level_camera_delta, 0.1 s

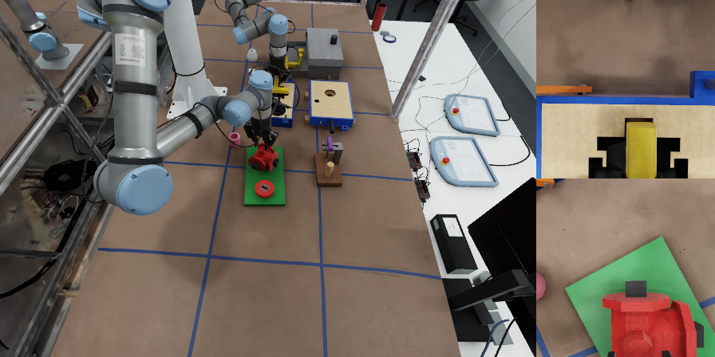R -18 857 769, 1 100 0, 89 -1 -45, 42. L 50 901 1218, 0 100 -1, 99 0 -11, 24. Camera 986, 1 82 58, 100 -1 0

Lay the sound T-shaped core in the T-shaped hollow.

R500500500500500500499 L500504501500500500476
